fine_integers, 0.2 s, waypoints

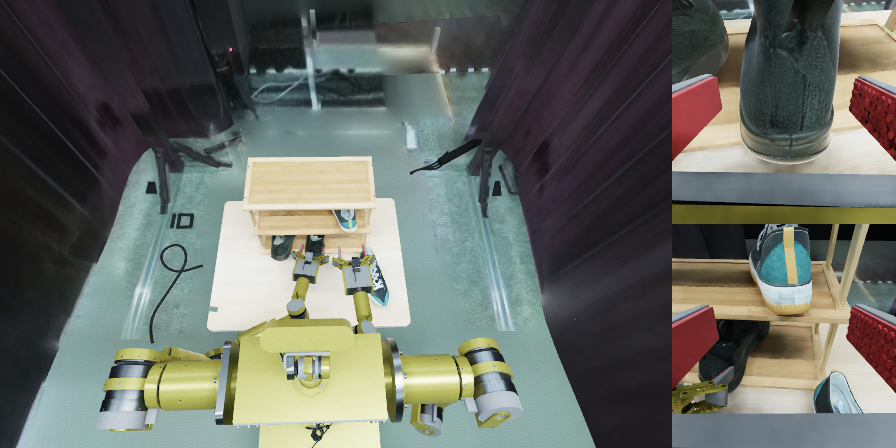R 476 -127 248, 94 7 -33, 8 -100 0, 81. L 560 18 70, 86 -15 -49, -17 -99 0, 81. Camera -83 -35 1424, 49 -3 -87, -3 -100 2
47562,-12670,24840,-25246,-924,-17882,8136,55955,1781,7046,26264,-2162,15417,8130

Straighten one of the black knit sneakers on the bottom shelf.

47418,-12826,24564,-25303,-870,-17803,8300,51868,2364,7858,26292,-2200,15375,8286
